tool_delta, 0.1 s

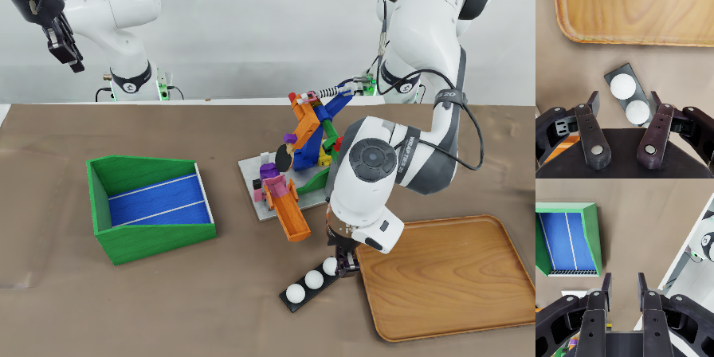R -368 557 675, 13 99 4, -33 0 95, 29. L 164 820 379, 0 100 0, 16 0 -99, 62. Camera 896, 2 82 58, 100 -2 0

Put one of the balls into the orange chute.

R499498499500500501499 L499499500500500501501
